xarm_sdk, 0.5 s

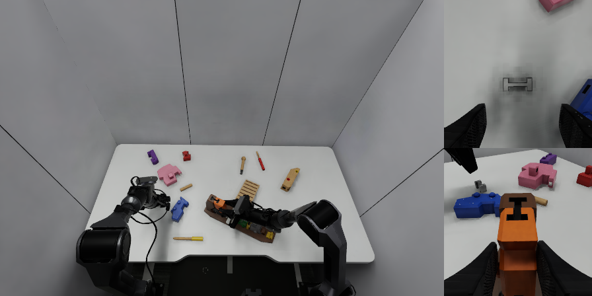R 315 30 84, 42 86 -30, 90 -44 0, 30. L 328 318 77, 31 2 -95, 13 -99 2, 60. Camera -101 59 970, 63 -2 -77, 0 -100 2
right.set_servo_cartesian([314.8, 30.3, 84.2, 179.5, -72.5, 64.5])
right.set_gripper_position(253)
left.set_servo_cartesian([327.8, 317.7, 76.9, 178.7, -18.3, 8.0])
left.set_gripper_position(513)

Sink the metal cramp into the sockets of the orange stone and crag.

right.set_gripper_position(0)
left.set_servo_cartesian([338.0, 323.1, 68.8, 179.8, -15.1, 8.4])
